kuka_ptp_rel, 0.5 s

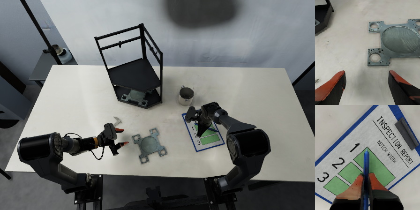R joints 6 99 -49 -7 40 -47, 299 -251 50, 14 -6 -99, 88 -45 15, 8. L joints 8 95 -13 79 -50 -7, 235 158 46, 38 -71 -59, -91 -41 -10, 64. Camera -102 -38 920, 52 2 -86, 2 -100 -2

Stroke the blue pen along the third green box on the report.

R: PTP_REL {A1 16.64, A2 -2.24, A3 6.20, A4 -23.45, A5 8.69, A6 1.93}
R: GRIP(0.0)
L: PTP_REL {A1 0.30, A2 2.07, A3 -1.17, A4 1.77, A5 -1.44, A6 -1.74}
L: GRIP(65.1)
